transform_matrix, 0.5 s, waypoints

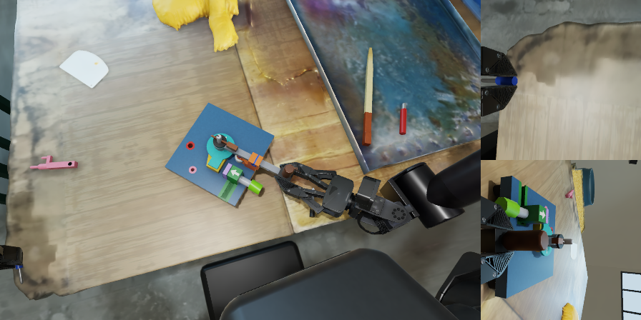R 308 -102 91, 65 71 -26, 74 -67 3, 26. L 263 501 126, -13 -1 -99, 7 -100 0, 11. Camera 170 38 709, 31 -8 -95, -25 -97 0
right matrix: 0.153 0.742 0.653 0.308 0.216 -0.670 0.710 -0.102 0.964 0.032 -0.263 0.091; gripper: 0.026
left matrix: 0.989 0.074 -0.128 0.263 0.073 -0.997 -0.012 0.501 -0.128 0.003 -0.992 0.126; gripper: 0.011

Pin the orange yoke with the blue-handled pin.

right matrix: 0.157 0.741 0.653 0.312 0.218 -0.671 0.709 -0.098 0.963 0.031 -0.267 0.090; gripper: 0.000
left matrix: 0.989 0.074 -0.127 0.263 0.073 -0.997 -0.012 0.502 -0.127 0.002 -0.992 0.126; gripper: 0.000
